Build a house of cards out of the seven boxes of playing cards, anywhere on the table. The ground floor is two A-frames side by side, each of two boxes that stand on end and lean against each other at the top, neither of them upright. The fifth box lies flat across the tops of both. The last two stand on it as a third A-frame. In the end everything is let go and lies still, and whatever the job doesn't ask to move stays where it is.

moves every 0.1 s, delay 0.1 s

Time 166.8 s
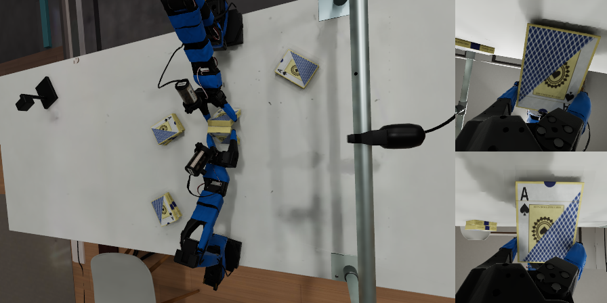C611 R436652255494548413400496505065 L446647254511539591599488493067

R500502501
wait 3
L499500500500500500514
L500500500500500500510
L500500500500500500509
L500502499
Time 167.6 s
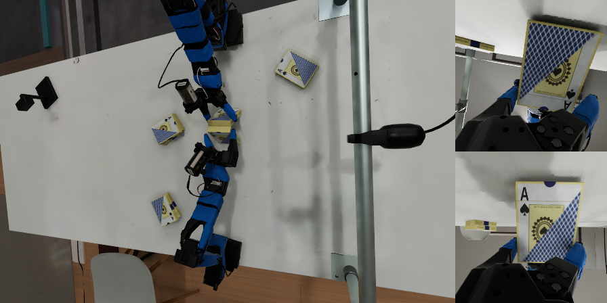C611 R436652255494548413400496505065 L446646254511538592599488493075

L500502499
L500502499
hold
L501501499499500500509
L503500499500501500509
L505501499500502500507
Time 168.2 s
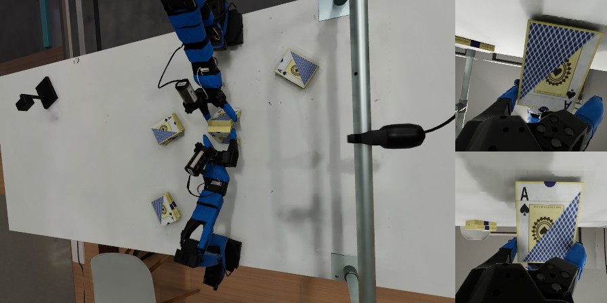C611 R436652255494548413400496505065 L446646254511538592599488493080

L506500499
L505499499500502500500
L503500499
R501500500500500500514
